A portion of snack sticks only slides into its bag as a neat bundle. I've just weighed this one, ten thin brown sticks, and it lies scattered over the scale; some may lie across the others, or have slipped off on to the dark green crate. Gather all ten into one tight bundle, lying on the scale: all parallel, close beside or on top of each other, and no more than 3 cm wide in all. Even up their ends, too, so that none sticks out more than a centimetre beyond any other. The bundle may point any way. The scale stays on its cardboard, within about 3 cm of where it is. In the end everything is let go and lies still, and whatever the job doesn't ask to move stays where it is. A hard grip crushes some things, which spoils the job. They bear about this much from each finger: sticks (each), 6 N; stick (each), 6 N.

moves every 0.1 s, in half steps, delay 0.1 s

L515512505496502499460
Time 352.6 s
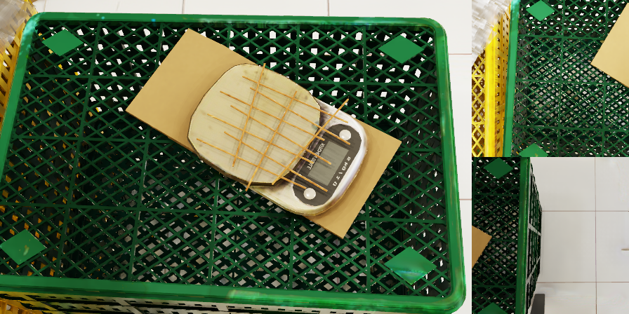C567 R569609321504589546600498496089 L431609328500588548600501498090

L528524512494504501460
L562554526485508501460
L589578537478510500475
L607596547473510501485
L610602552473508503500
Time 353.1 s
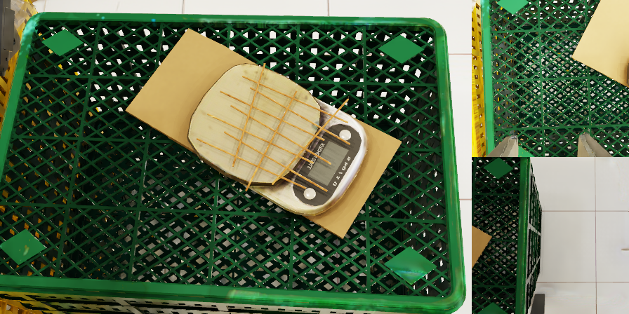C567 R569609321504589546600498496089 L443618332504592540599501488028

L610602552475506503500
L612598552475504503500
L612598552475504505500
L616592555477506506500
L617586559478508506500
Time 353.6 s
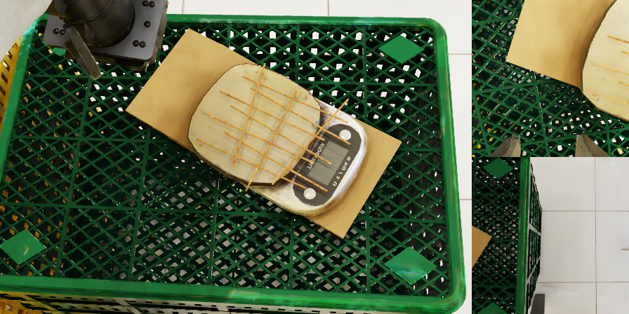C567 R569609321504589546600498496089 L470644342504599516597500476027

L618584555478508506500
L609580548478508506500
L599576535477508506500
L566552515478504506500
L538532501483502505500
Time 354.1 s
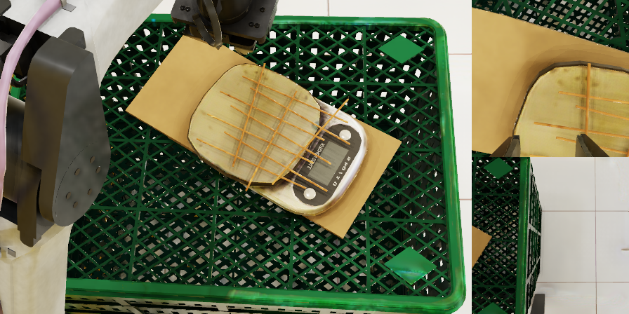C567 R569609321504589546600498496089 L493662356502600506594501467027

L511510484485500505500
L499498482489498504500
L498498481489498502500
L498502481489498502500
L499502482491498502500
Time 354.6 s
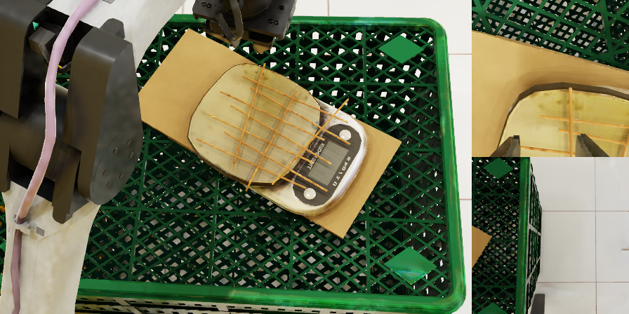C567 R569609321504589546600498496089 L495663356500600504594501466027

L499502484491498502500
L501502486491498502500
L502502490494498501500
L502504492
L499504494
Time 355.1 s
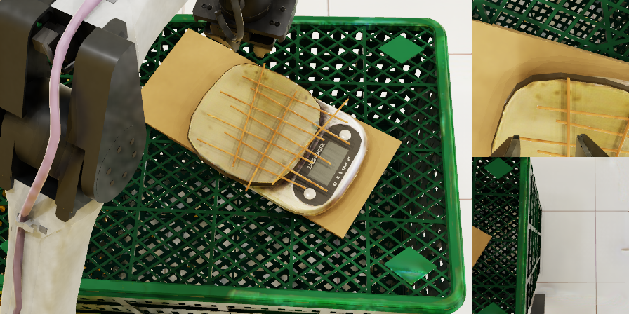C567 R569609321504589546600498496089 L495663354500600500595500468027

L500502498
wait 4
L502512498500500500495
L506520499500500500495
L515540499
L522554500
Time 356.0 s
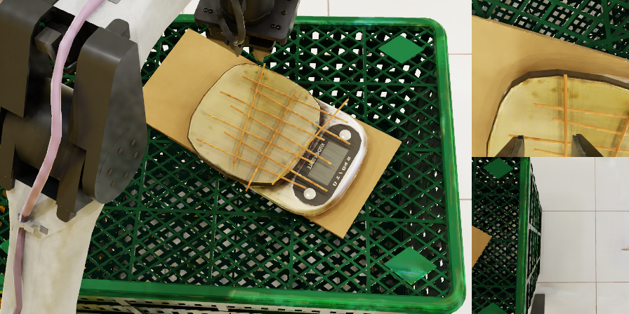C567 R569609321504589546600498496089 L495664354499600499595500468022

L520560502
L517556505
L511540508
L506528511505496497500
L504518509
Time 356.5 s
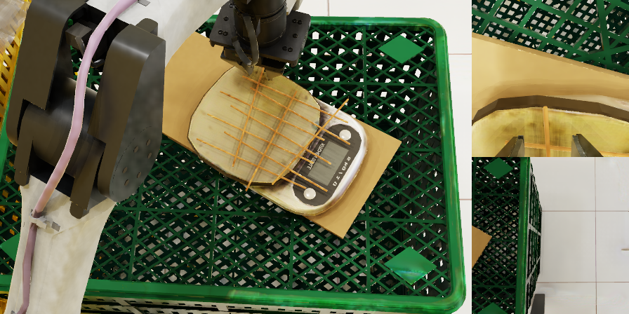C567 R569609321504589546600498496089 L498674353499600498595500468022

L502514509
L501510506
L499508504
L500508502
L498508502
